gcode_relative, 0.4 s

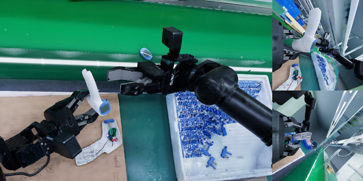R 408 -2 194, -19 98 10, 71 21 -68, 68. L 387 40 106, 58 -81 -9, -71 -45 -55, 45. Camera 163 196 856, 30 -33 -89, -10 -94 32

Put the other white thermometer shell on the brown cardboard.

T1 G91 G1 X0.0 Y0.0 Z0.0 A0.0 B0.0 C0.0 S68.5
T2 G91 G1 X-5.2 Y-4.0 Z-0.7 A-3.6 B-0.6 C0.7 S0.0
